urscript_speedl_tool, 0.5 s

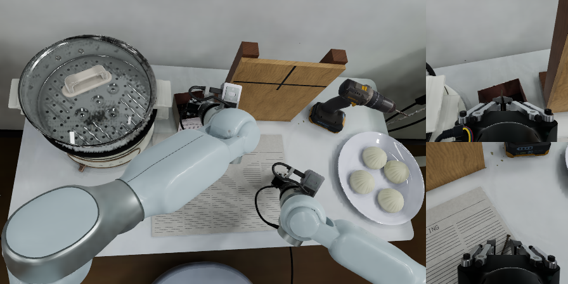R 377 850 213, 23 83 51, 89 4 -46, 28. L 84 750 393, -20 77 61, 98 22 4, 5. Camera 864, 17 92 34, 98 -18 0

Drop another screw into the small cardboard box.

speedl(in_tool([0.000, 0.001, 0.001, 0.00, 0.00, -0.02]), a=5) # right
rq_move(255) # right
speedl(in_tool([0.000, -0.001, 0.000, 0.00, 0.00, 0.00]), a=5) # left
rq_move(175) # left
